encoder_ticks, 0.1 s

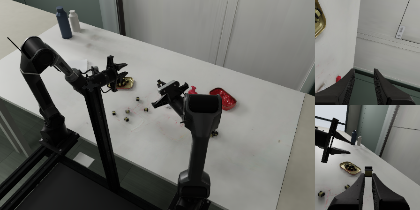R joints 27 103 -36 -37 -62 3, 328 -4 178, 52 85 -8, 84 -49 23, 12. L joints -23 88 -16 -11 -57 -101, 355 203 165, 96 -19 -19, 21 15 97, 33. Camera -400 -388 925, 60 33 -72, 49 -87 0
2357,3217,1640,1626,1338,2085,12,1787,3054,1863,1927,1395,898,33

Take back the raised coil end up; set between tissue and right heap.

2359,3211,1650,1637,1319,2229,6,1792,3057,1863,1931,1382,898,34
